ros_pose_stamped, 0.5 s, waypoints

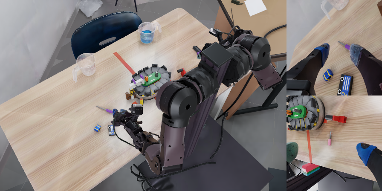R 222 -242 156, 45 49 -74, -4 -82 -57, 92. L 259 221 90, 98 -1 -21, -15 -75 -65, 32. Camera -261 462 1105, 43 -31 -85, -59 -81 0
right_pose: {position: {x: 0.2218, y: -0.2418, z: 0.1559}, orientation: {x: -0.930, y: 0.088, z: -0.214, w: 0.286}}
right_gripper: {position: 0.0924}
left_pose: {position: {x: 0.2592, y: 0.2208, z: 0.0905}, orientation: {x: -0.726, y: 0.281, z: -0.589, w: 0.217}}
left_gripper: {position: 0.0324}

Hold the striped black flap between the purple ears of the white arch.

right_pose: {position: {x: 0.2219, y: -0.2417, z: 0.1558}, orientation: {x: -0.930, y: 0.088, z: -0.214, w: 0.286}}
right_gripper: {position: 0.0928}
left_pose: {position: {x: 0.2587, y: 0.2259, z: 0.0928}, orientation: {x: -0.637, y: 0.416, z: -0.609, w: 0.224}}
